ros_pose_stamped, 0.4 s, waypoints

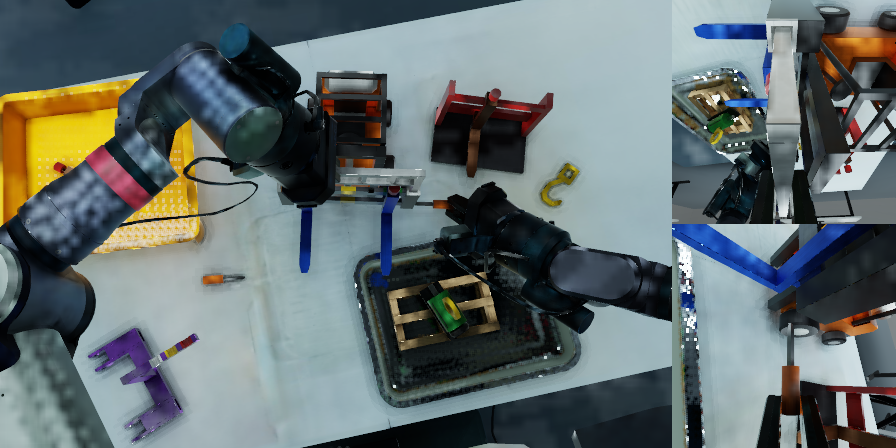R 348 -211 90, 66 48 -58, 71 -16 68, 13. L 396 -11 267, -9 -43 -90, 98 -22 0, 10. Camera 172 24 992, 20 -4 -98, -19 -98 0
right_pose: {position: {x: 0.3481, y: -0.2112, z: 0.0897}, orientation: {x: 0.615, y: 0.641, z: 0.452, w: 0.083}}
right_gripper: {position: 0.0134}
left_pose: {position: {x: 0.3958, y: -0.0112, z: 0.2675}, orientation: {x: 0.762, y: 0.608, z: -0.174, w: 0.140}}
left_gripper: {position: 0.0099}

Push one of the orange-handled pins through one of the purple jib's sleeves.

right_pose: {position: {x: 0.3479, y: -0.2111, z: 0.0896}, orientation: {x: 0.615, y: 0.641, z: 0.452, w: 0.083}}
right_gripper: {position: 0.0000}
left_pose: {position: {x: 0.3957, y: -0.0112, z: 0.2637}, orientation: {x: 0.762, y: 0.608, z: -0.174, w: 0.139}}
left_gripper: {position: 0.0000}
